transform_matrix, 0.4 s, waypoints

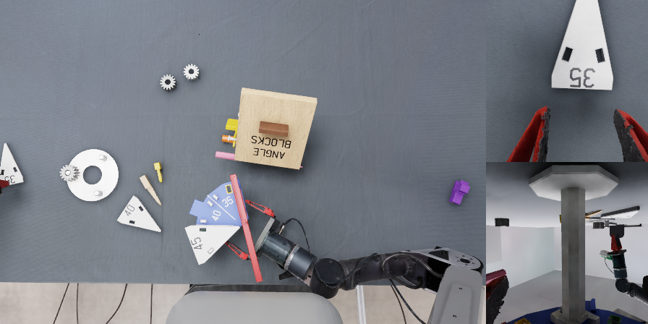R 238 22 94, 49 80 -34, -85 53 0, 98. L 339 623 71, 17 4 -99, 20 -98 0, 48. Camera 279 0 995, 11 1 -99, -2 -100 -1
right matrix: -0.180 -0.851 0.494 0.238 -0.288 0.526 0.800 0.022 -0.940 0.002 -0.340 0.094; gripper: 0.098
left matrix: 0.965 0.202 0.166 0.339 0.199 -0.979 0.037 0.623 0.170 -0.002 -0.985 0.071; gripper: 0.048

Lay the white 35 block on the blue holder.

right matrix: -0.182 -0.847 0.500 0.243 -0.293 0.532 0.795 0.029 -0.939 -0.002 -0.344 0.090; gripper: 0.057
left matrix: 0.965 0.203 0.166 0.339 0.199 -0.979 0.037 0.623 0.170 -0.002 -0.985 0.071
